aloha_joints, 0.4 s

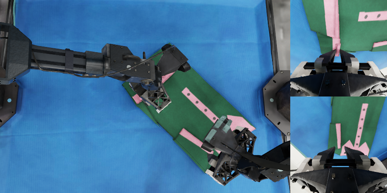R joints 41 0 43 -25 46 96, -143 -206 58, 19 25 -95, 80 -60 0, 35. L joints 3 32 -5 -1 61 -39, 21 -11 40, -1 -3 -100, -74 -67 3, 13. Camera -156 13 792, 22 -3 -98, 1 -100 3
[0.051, 0.553, -0.080, -0.018, 1.066, -0.676, 0.19, 0.724, -0.001, 0.759, -0.443, 0.796, 1.678, 0.51]

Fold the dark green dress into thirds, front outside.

[0.131, 0.407, 0.013, -0.133, 1.059, -0.546, 0.00, 0.724, -0.001, 0.759, -0.443, 0.796, 1.678, 0.50]
